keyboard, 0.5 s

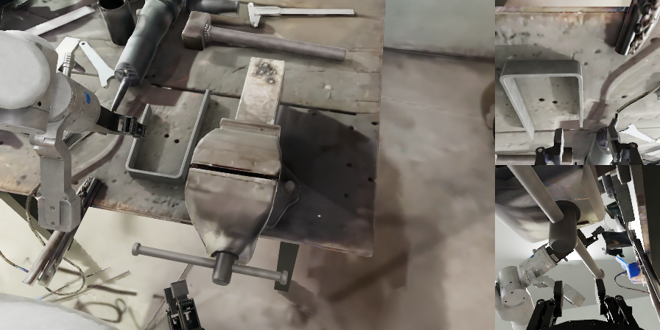R -96 543 138, -28 -20 94, -38 92 8, 34. L -206 532 389, 6 90 44, -99 0 14, 47. Camera 626, -1 85 52, 100 2 0

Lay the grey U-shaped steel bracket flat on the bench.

L> a1 r7 s2 z9
